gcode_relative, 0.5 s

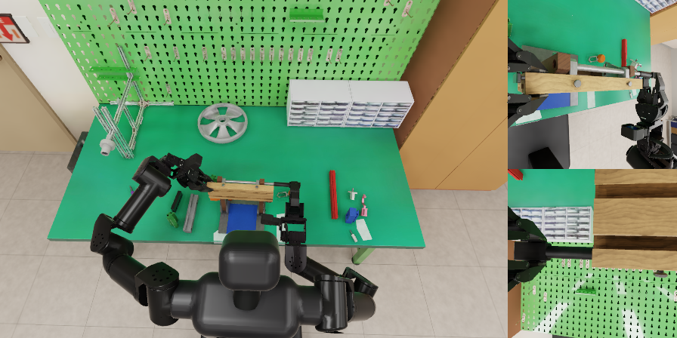R 499 -169 287, 100 -2 1, -1 3 100, 26. L 485 185 286, -2 -71 -70, -100 3 -1, 28. Camera -151 -29 1428, 54 2 -84, 4 -100 0

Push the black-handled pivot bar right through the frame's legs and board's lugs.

T1 G91 G1 X0.3 Y4.8 Z0.3 A0.0 B0.0 C0.0 S12.5
T2 G91 G1 X0.0 Y-0.1 Z0.5 A0.0 B0.0 C0.0 S14.9
